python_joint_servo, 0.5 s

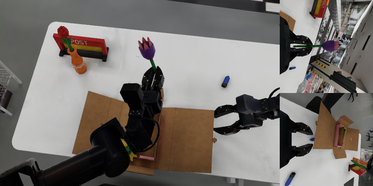R joints -36 -50 59 -71 -8 -8 61, 399 -227 68, -7 58 -81, 99 13 0, 40. L joints -16 24 -58 -98 48 -14 48, 506 20 212, 96 -13 -27, -2 -93 37, 10. Camera 141 28 926, 37 4 -93, 12 -99 0
right.servo_j([-0.624, -0.866, 1.027, -1.240, -0.138, -0.135, 1.065])
right.gripper.move(0.040)
left.servo_j([-0.272, 0.415, -1.020, -1.718, 0.835, -0.238, 0.831])
left.gripper.move(0.010)

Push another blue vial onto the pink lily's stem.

right.servo_j([-0.624, -0.742, 1.063, -1.100, -0.081, -0.183, 1.027])
right.gripper.move(0.034)
left.gripper.move(0.000)
